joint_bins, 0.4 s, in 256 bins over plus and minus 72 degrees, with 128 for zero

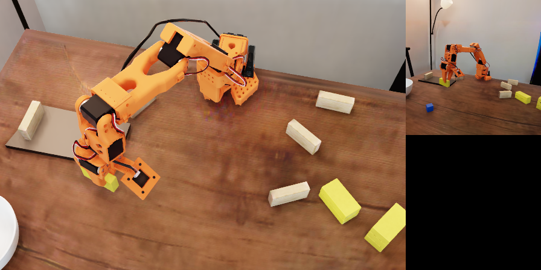R joints 30 39 -40 86 15, 238 -141 56, 6 -5 -100, -94 32 -7, 14. Camera 529 74 700, -52 -11 -84, -21 98 0

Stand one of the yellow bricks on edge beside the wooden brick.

163 126 126 131 181 0
